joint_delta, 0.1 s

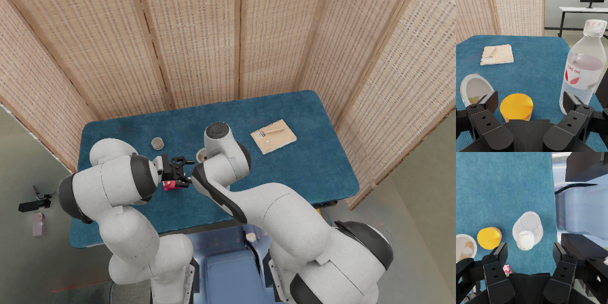R joints 4 -29 36 -147 19 121 70, 298 19 274, 0 -1 -100, -100 -2 0, 60. L joints 12 7 3 -152 -77 108 113, 392 140 152, 16 -91 -37, -99 -17 1, 85. Camera -147 10 1235, 50 -2 -86, -6 -100 -1

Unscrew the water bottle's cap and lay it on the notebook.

R502500499501504498501500 L500500500500500500500501
